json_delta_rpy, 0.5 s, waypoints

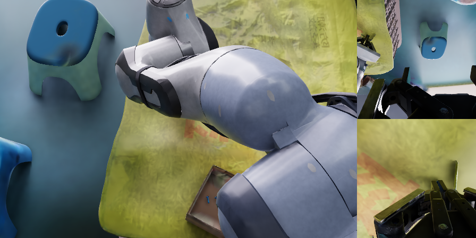R 581 51 13, -1 -1 -100, 71 70 -2, 6. L 349 361 394, 48 -1 -88, 1 100 -1, 88. Camera 70 3 950, 43 3 -90, 7 -100 0

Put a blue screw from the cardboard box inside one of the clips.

{"right": {"position": {"x": 1.7, "y": 2.8, "z": -0.3}, "rotation": {"roll": 0.6, "pitch": -0.2, "yaw": -0.4}, "grip": 0.02}}
